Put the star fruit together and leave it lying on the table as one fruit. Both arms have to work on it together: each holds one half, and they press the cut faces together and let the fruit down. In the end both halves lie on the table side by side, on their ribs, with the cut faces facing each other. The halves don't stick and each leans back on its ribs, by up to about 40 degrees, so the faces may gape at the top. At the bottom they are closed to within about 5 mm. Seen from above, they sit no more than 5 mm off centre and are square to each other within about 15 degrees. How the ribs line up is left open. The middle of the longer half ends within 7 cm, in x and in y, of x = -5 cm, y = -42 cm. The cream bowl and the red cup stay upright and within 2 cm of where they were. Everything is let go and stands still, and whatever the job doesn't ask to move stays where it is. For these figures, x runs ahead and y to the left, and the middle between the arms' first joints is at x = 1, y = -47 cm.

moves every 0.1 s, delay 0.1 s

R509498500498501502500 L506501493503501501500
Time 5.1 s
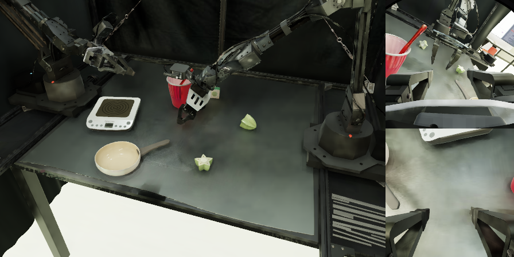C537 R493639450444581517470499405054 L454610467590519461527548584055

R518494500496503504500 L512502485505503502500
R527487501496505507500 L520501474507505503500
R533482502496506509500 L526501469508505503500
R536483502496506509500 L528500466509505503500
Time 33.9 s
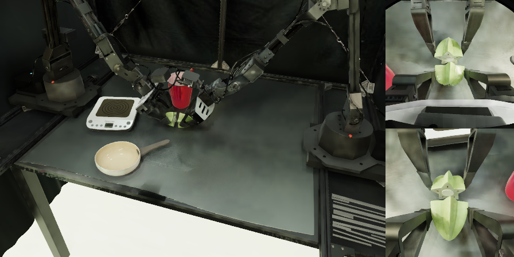C537 R493647457430569520474501403044 L486647459570569481527500596045

R498498498
hold
R499498500
hold
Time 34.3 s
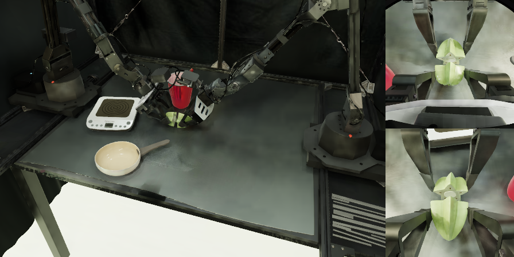C537 R493647456430569519474501403044 L486647459570569481527500596045

hold
L501501499
R499499500 L501501500501499501500
R498499501 L502501499
R497498501 L502502499
R497500501 L502502498
R497501500 L502503498
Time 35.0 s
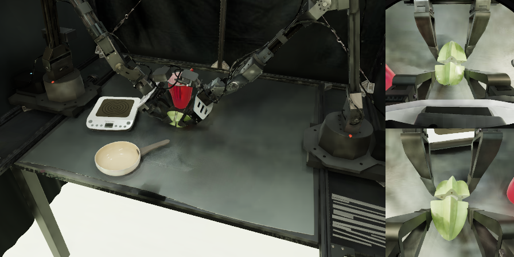C537 R492646457430568519474501403044 L487646459570569482525499597045

R497501501 L502504497
R498503501 L502504498
R499503501 L501504498
R499503501 L501504498
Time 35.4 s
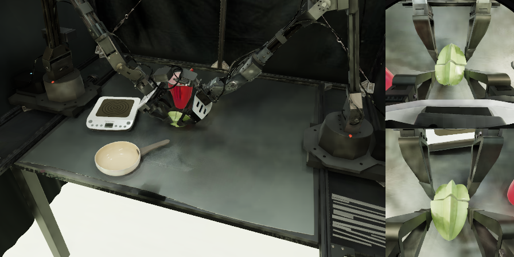C537 R491646457430569519474501403044 L488646458570569482525500597045

R499503502 L501504498
R499504502 L501505499
R499503501 L500505499
R501503500 L500504499
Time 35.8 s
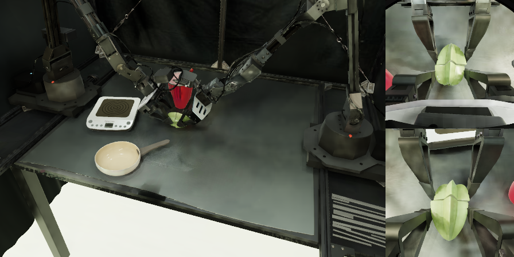C537 R491647456430569519475501403044 L488647458570569482526499597045

R502502501 L498504499
R503502500500500502500 L497504501500500499500
R504503499501500504500 L496504500499500497500
R506504500502500505500 L495504501499500495500
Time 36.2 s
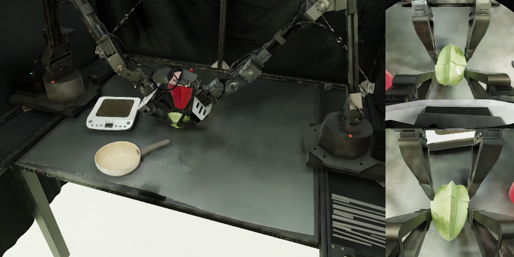C537 R491647456429568519474501403044 L488647458571568481526500597045

R506504501502500506500 L495505501499501493500
R506506500502500506500 L495506501499501493500
R506505500502500506500 L494506502499501493500
R506506500502500506500 L494507502499500493500
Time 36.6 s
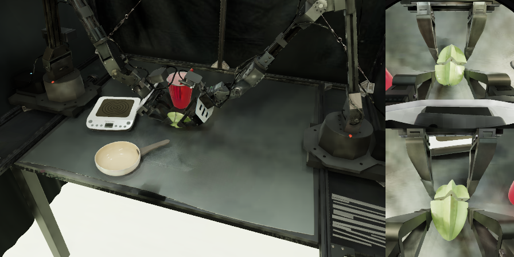C537 R491647456423561521474500403044 L487646458577561480526500597045

R505505501503500506500 L494507502499500493500
R506506500503500506500 L494507501499500493500
R506505500502500506500 L494506501499500493500
R506506500502500506500 L494506502499500493500
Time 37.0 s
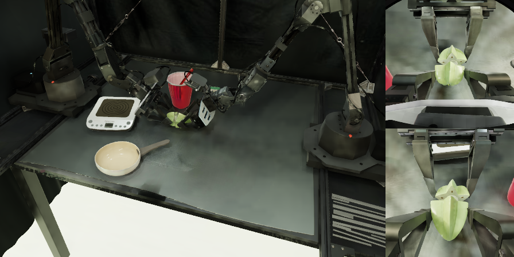C537 R491647456418553522474501403044 L487646458583552478525500597045

R506506500502500506500 L494506502499500493500
R507506500502500506500 L494507502498500493500
R505505500502500505500 L495506502499500494500
R505505501502500504500 L495506501499500496500
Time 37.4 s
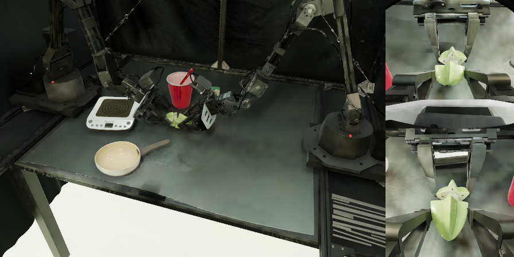C537 R492647456414545523474501403044 L487647458587543477525500597045

R505506501 L495507502
R505507501 L497507501
R504507501 L497508501
R503507502 L497508501
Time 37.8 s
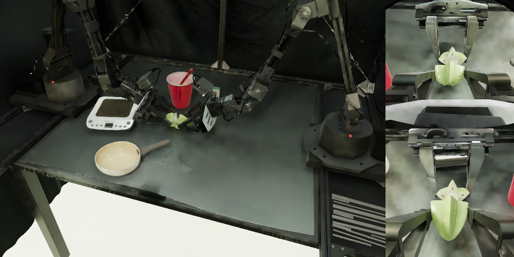C537 R492648456412542523475501403044 L487647458589540477525500597045

R503506502 L498507501
R503506501 L498507501
R503505502 L497506500
R503505502 L498505501
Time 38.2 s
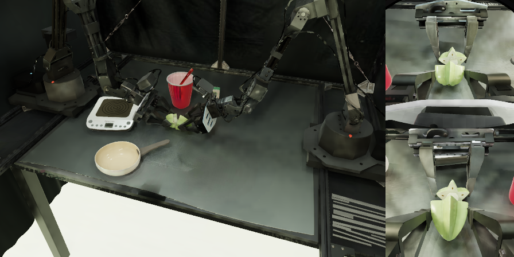C537 R492649456412542523475501403044 L487648458589540477526500597045

R503504502 L497505501
R503504501 L497505501
R503503502 L498504500
R503503501 L498503501
R502502501 L498502500
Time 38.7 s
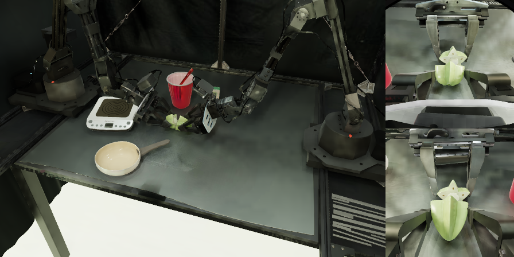C537 R492649456412542523475501403044 L487649459589540477525500597045

R502502501
R502501500
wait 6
R500500500500500500514 L499501500500501500514
R500500500500500500511 L499500500500501500511
R500500501500500500507 L500500501500500500507
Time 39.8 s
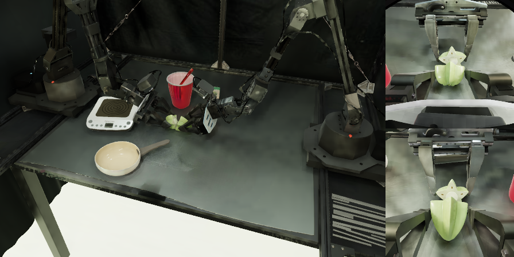C537 R492649456413542523475501403050 L486649458588540477526500597050

hold
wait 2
R501499499 L499499501
R502498499 L499497501
R505494498 L495494501
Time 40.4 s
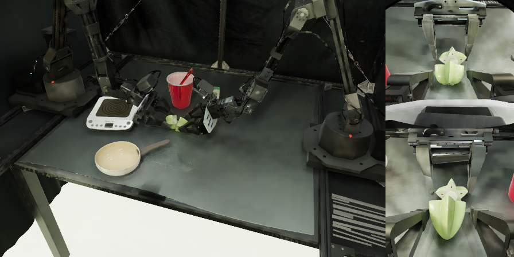C537 R492650456413543523475501403054 L486649458588541476526500597054

R507489498 L492490503
R510481496 L488484503
R513477496 L486480502
R514469496 L484473502
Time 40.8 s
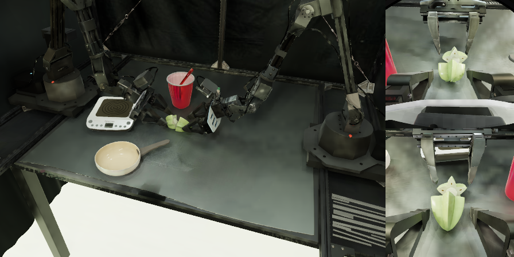C537 R496648455413544523475501403054 L483646460588541477525500597054

R515464496 L483468502
R514460496 L485465502
R512459497 L487462501
R507468498 L491472500
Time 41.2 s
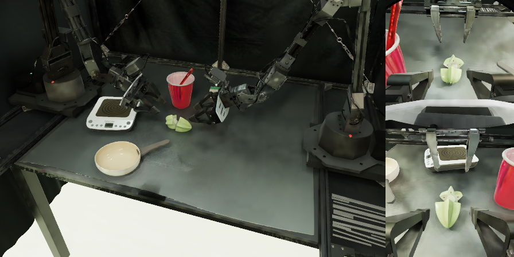C537 R501636453413543523475502403054 L478635462589541477525500597054

R504479499 L494481499
R501489499 L497491499
R500493499 L499496497
R499496499 L500499498
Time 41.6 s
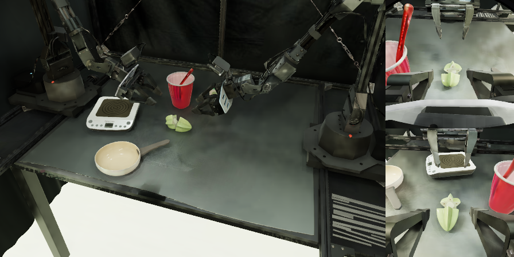C537 R503630453413543524475502403054 L476629462589541477525501597054

R499496500 L500499497
R499497500 L500499498
R499497500 L500499498
R499496500 L500499498
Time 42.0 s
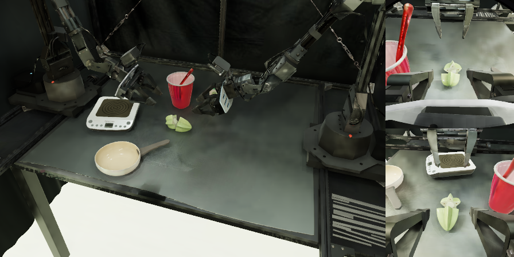C537 R503630453413543524475502403054 L476629462588541477525501597054

R499498500 L500499498
hold
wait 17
R500507500500499500500 L501505499501500501500
R501513499500498500500 L501513499
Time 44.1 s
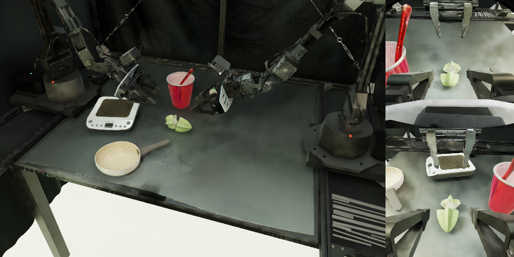C537 R503629453413542523475502403054 L475629462588541477526500597054

R500526500500496501500 L503525498501499503500
R500536500499495501500 L505532497501498504500
R502529500499496500500 L504524497501499503500
R502526499499497500500 L505521498500499502500
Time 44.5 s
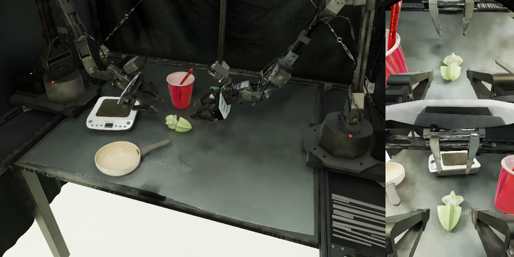C537 R501637453410540519480501402054 L477638461587545479524498597054

R501526499499497500500 L505519498499499502500
R499525499499497500500 L505520499
R498520500 L505517500500499502500
R499514501500498500500 L504513502
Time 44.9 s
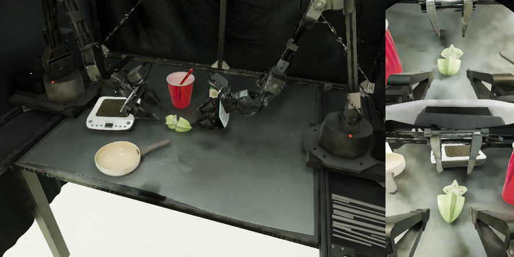C537 R501644453410540516483500401054 L478644460586546479525498597054

R499512501 L504510502
R499510501 L503509503
R499511500 L503508503500498501500
R500511500500499500500 L504508502
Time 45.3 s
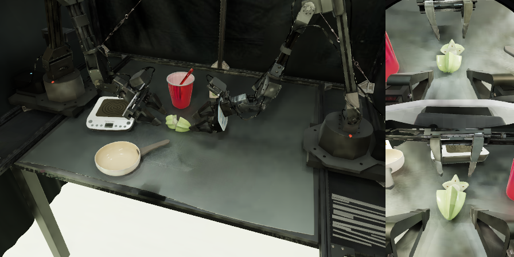C537 R500647453409540514484500401054 L479648460586547479524498597054

R500511500 L503509503
R500509500500498500500 L503507502
R501507500 L502504503
R502505500 L501503503
